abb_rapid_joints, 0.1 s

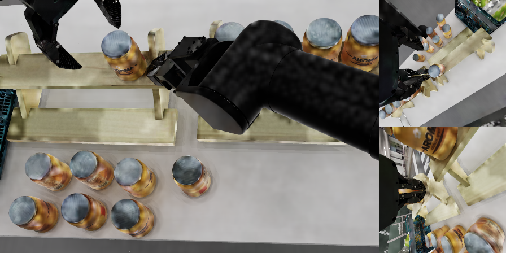R joints -67 -29 90 -80 113 -26 1, 551 20 153, 43 57 -70, -80 60 0, 0. L joints -108 21 -124 -71 -151 0 66, 527 87 281, -9 -12 -99, 77 -64 1, 85. Camera 158 -192 853, 35 19 -92, 4 -98 -19
T_ROB_R: MoveAbsJ [-66.9,-29.5,90.1,-80.0,112.7,-25.6,1.2], vmax, fine, tool0;
T_ROB_R: g_MoveTo 0.0;
T_ROB_L: MoveAbsJ [-107.5,20.7,-123.7,-71.4,-150.6,0.2,65.5], vmax, fine, tool0;
T_ROB_L: g_MoveTo 84.8;

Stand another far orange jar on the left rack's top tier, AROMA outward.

T_ROB_R: MoveAbsJ [-66.9,-29.2,90.5,-79.6,112.8,-26.2,1.1], vmax, fine, tool0;
T_ROB_L: MoveAbsJ [-106.1,26.2,-122.3,-79.2,-150.1,-4.3,63.1], vmax, fine, tool0;
